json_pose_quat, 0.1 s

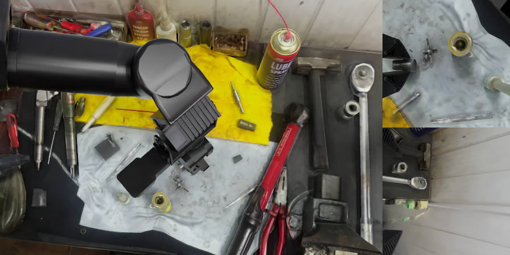R 487 -333 199, 79 21 -58, 27 -96 2, 103. L 345 56 27, 0 0 -100, 50 87 0, 20. Camera 173 -10 848, 28 9 -95, 31 -95 0
{"right": {"position": [0.487, -0.333, 0.199], "rotation": [0.054, -0.880, -0.126, -0.455], "gripper": 0.103}, "left": {"position": [0.345, 0.056, 0.027], "rotation": [0.001, 0.256, 0.967, 0.001], "gripper": 0.020}}

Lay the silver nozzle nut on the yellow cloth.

{"left": {"position": [0.346, 0.055, 0.042], "rotation": [0.003, 0.256, 0.967, 0.000], "gripper": 0.008}}
